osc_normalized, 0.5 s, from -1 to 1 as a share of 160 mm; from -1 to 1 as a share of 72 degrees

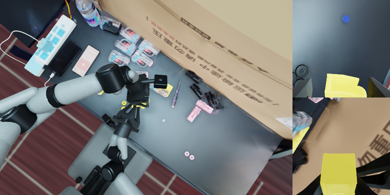R 434 56 116, 93 20 -29, 14 56 81, 23. L 474 33 135, -13 -56 -82, -74 -50 46, 47. Camera 441 -2 834, 6 6 -100, 59 -81 -1

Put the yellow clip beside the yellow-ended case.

[0.000, 0.000, 0.000, 0.000, 0.000, 0.000, 0.73, 0.003, -0.008, -0.007, 0.001, -0.004, 0.000, 0.36]
